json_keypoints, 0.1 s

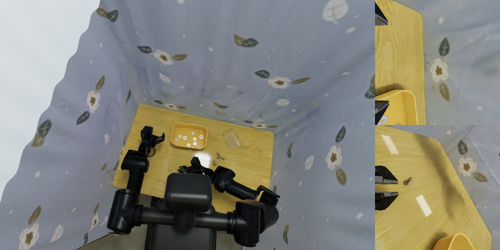R 244 43 51, 17 83 -53, 82 -41 -39, 13. L 458 219 161, 80 -15 -58, -18 -98 1, 107. Camera 64 6 1420, 34 1 -94, 8 -100 2
{"right": {"points": [223.4, -57.3, 114.3, 230.0, 49.6, 57.6, 257.5, 35.8, 44.7]}, "left": {"points": [361.4, 237.6, 230.5, 445.9, 157.0, 161.6, 469.3, 281.4, 160.9]}}

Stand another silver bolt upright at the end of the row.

{"right": {"points": [238.3, -77.8, 131.3, 242.6, 24.3, 65.8, 268.8, 7.2, 50.3]}}
